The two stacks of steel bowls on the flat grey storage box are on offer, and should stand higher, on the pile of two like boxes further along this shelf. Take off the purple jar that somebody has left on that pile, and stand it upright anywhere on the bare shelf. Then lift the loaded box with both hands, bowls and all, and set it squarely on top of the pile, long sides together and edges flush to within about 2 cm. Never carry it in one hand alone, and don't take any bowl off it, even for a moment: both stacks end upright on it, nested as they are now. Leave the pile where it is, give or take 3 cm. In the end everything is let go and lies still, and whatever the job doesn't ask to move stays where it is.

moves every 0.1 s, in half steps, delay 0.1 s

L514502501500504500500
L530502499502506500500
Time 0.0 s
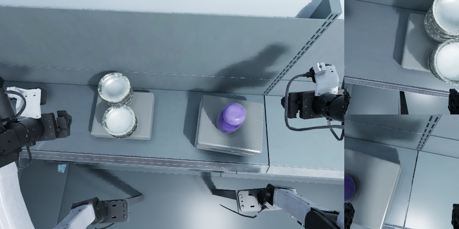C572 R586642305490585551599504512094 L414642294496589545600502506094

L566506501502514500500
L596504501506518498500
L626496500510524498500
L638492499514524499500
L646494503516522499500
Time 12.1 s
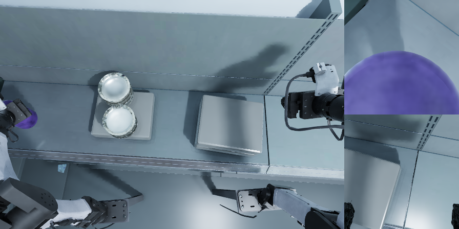C572 R586643305490585551599504512094 L353680313463582543581506559077

L459566512504494498490
L479560511
L491558512
L496556508
L498554506
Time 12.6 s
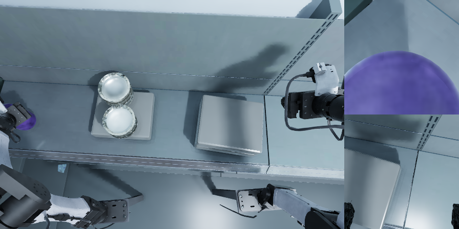C572 R586643305490585551599504512094 L346690313460581543579506562077

L498546506
L500538504
L500530504
L500524502
L502524502
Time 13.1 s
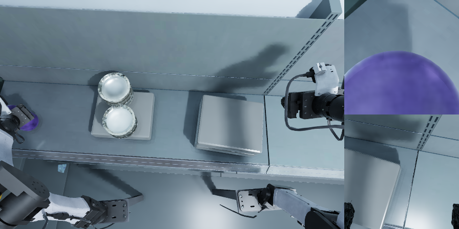C572 R586643305490585551599504512094 L346694314460581543579506562077

L502526500
L502526500498500494519
L504524498498500494519
L504516498498502496516
L510522492494502492500
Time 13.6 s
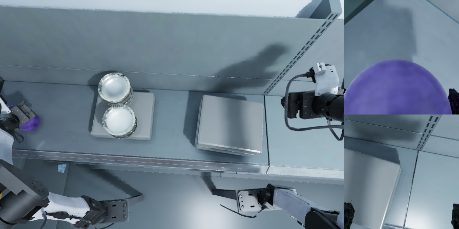C572 R586643305490585551599504512094 L345694315458579546579506562093

L515528487490500490500
L515528487490500490500
L515526487490500492500
L513522487492500492500
L511516488494500494500
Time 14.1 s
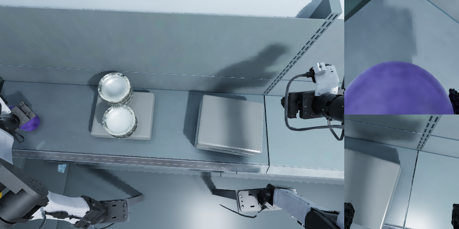C572 R586643305490585551599504512094 L345695315460580545579505561093

L508512492494500496500
L506508494
L502506496
hold
hold
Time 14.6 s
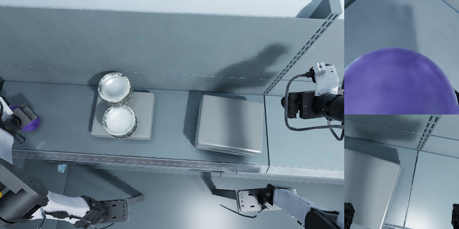C572 R586643305490585551599504512094 L346697314462582543579504561093

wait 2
R490502502500500502500
R478506503498500504500
R454514504498502510500 L500488498
R430520507495502514500 L502476496
R405528512495506520500 L509448488
R391526517497510526500 L511418484502502500500
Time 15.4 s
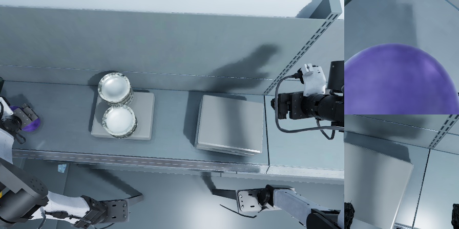C572 R578646305485587548598509516094 L347698313463583542579504561093

R381530520497512528494 L515372481506504502500
R379530524497516530494 L517328483510504504500
R375530528496516532495 L531322487512510499500
R374530532496518532500 L549346490510516490500
R372528532496518534500 L576398496505526474500
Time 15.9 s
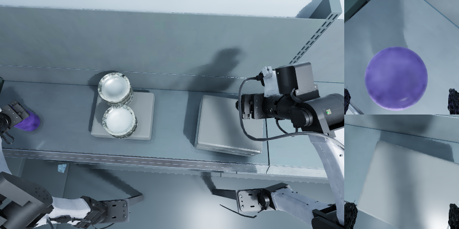C572 R553654306471586542596525515088 L349680311466584543580502560093

R368526532496516534500 L598434499502534462500
R366526532496516536495 L616456512502540454494
R362524531496514536495 L625470522502546448494
R360524529496514538495 L631486530501550444494
R356522529496512538500 L639496535501552440500
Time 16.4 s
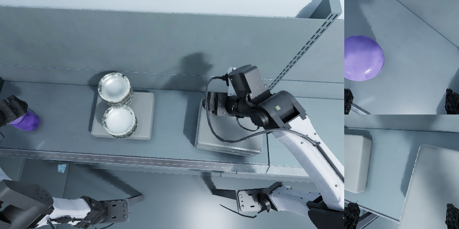C572 R532661310461583540592539509083 L361670311488587547587486548088

R355522527496510540500 L645492535503552440495
R353522527494508540500 L643484533505552440500
R361524525494508540500 L639480531507550440495
R367526524494508540500 L635482528507550440500
R383532520496508540500 L627496520505546442500
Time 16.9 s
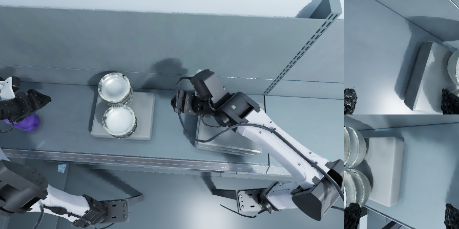C572 R504672314448576537583556503081 L383674320535584542586454521080

R395542517496506538500 L619508516507542444500
R411554514496504536500 L606524509506536450500
R421558512496504536500 L594536506506532454500
R433550511498502534500 L582544500506526460500
R437538509500500532500 L572546497504522464500
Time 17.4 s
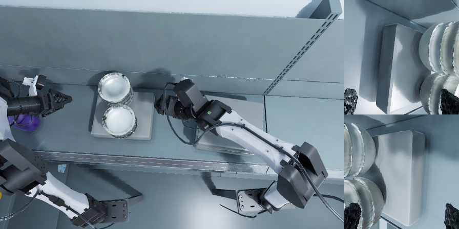C572 R490687315438570536573568496081 L399683324564570530573432502080

R445516509503500528500 L556528499505518472500
R454504508503498524500 L544512504507514478500
R464492504503498520500 L534496504509508482500
R474492503503498514500 L528488501507506486500
R480494499502498510500 L526486501505504486500
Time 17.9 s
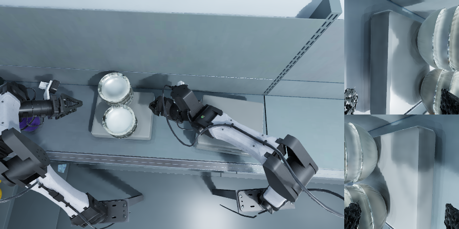C572 R485693317431563537566575495081 L404691323573564525566425497080

R482498497500498508500 L524486501503504488500
R484500495500496506500 L524486501503502488500
R484500495500496506500 L522486501503502488500
R488502495 L520488501500502490500
R492502496 L514492497498502492500
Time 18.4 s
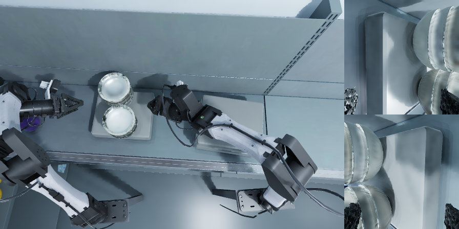C572 R484692317429560537563577496081 L406690324575561526564424494080

L510496494496500494500
L504498494
L502500496
hold
hold
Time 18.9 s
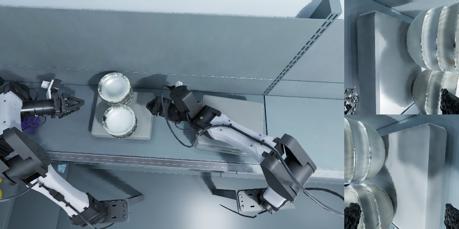C572 R483692316428559537562578496081 L407689324577559525562422494080

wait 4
R498512502 L502512500
R494524502 L506524500
R486548501 L514546501
R480562501 L516562509
R476566503 L515572515508500506500
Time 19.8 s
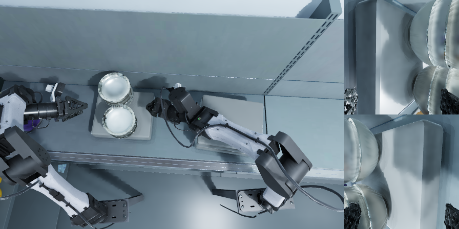C572 R482698316429560535563577495081 L410694321579558522560420497080

R474562507 L513574521512498507500
R475548511506504504500 L507570522512498509500
R477538513508504504500 L503562524512498507500
R485526513508504504500 L497548526514498507500
R491520516508504502500 L493540526512498507500
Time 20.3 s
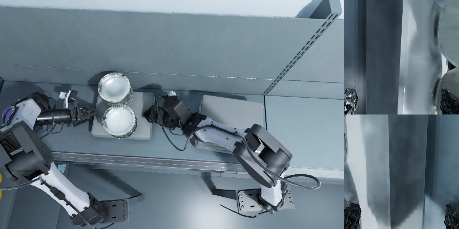C572 R477712315428561533564577495081 L414707320579558521560420498080

R495518516506506504500 L495534522512496507500
R495526514504506502500 L497534520510498504500
R492526510502506506500 L507524516508498502500
R490526506500506508500 L513524515506500504500
R486526501498504508500 L523524511506500504500
